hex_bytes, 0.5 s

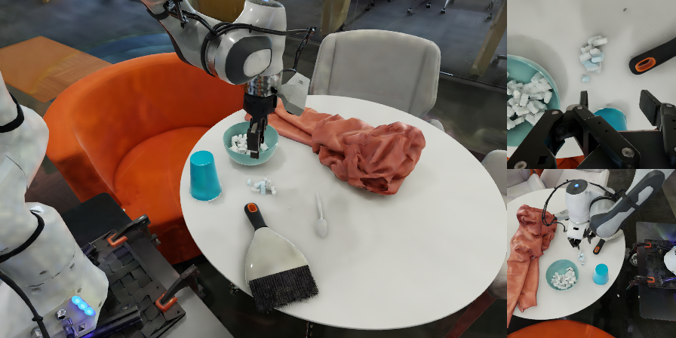R 7 542 680, -3 100 1, -22 0 -98, 60. Camera 701, 0 67 74, 100 1 0

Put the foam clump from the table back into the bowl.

80D7FF8368038307FD519
